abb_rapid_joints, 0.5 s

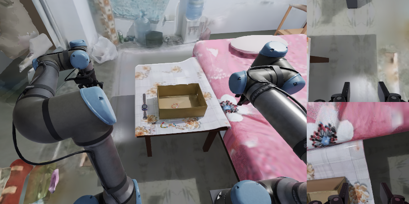R joints -87 -74 -111 -76 90 103, 417 -420 300, 12 -2 -99, -98 18 -12, 48. L joints -73 -110 -78 -95 93 197, 577 359 242, -26 0 -97, 1 100 0, 44. Camera -109 42 909, 68 -3 -74, -8 -100 -3
T_ROB_R: MoveAbsJ [-86.9,-74.4,-111.3,-76.3,89.8,103.0], vmax, fine, tool0;
T_ROB_R: g_MoveTo 48.5;
T_ROB_L: MoveAbsJ [-72.8,-110.2,-78.2,-94.9,93.0,196.7], vmax, fine, tool0;
T_ROB_L: g_MoveTo 44.3;

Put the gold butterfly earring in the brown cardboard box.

T_ROB_R: MoveAbsJ [-82.2,-77.3,-116.6,-67.4,88.3,97.9], vmax, fine, tool0;
T_ROB_R: g_MoveTo 32.8;
T_ROB_L: MoveAbsJ [-72.9,-110.2,-78.3,-94.9,93.0,196.7], vmax, fine, tool0;
T_ROB_L: g_MoveTo 45.0;
